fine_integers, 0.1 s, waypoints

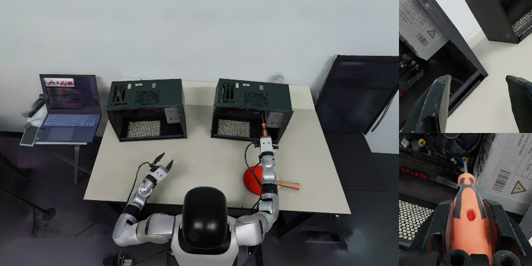R 465 -267 155, 100 -3 -4, -1 -96 28, 22. L 327 176 124, 88 -47 0, -39 -73 -57, 45. Camera -165 13 1047, 57 2 -82, 6 -100 1
46495,-26747,15520,21018,2769,20122,2241,32695,17594,12353,-18514,11249,-21568,4462

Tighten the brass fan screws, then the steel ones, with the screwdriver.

46296,-26758,15520,23360,-2321,22645,0,32728,17563,12356,-18477,11382,-21554,4538
